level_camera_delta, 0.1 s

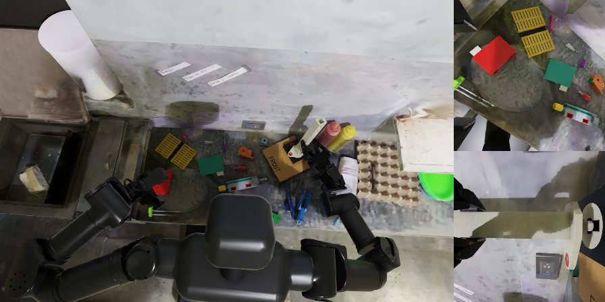R 370 1085 447, -44 1 90, -90 0 -44, 34. L -265 1065 220, 26 93 26, 55 8 -83, 107. Camera 1284, 1 94 34, 100 -1 0

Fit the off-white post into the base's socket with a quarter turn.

R500504500500500500466 L500500500500500500500
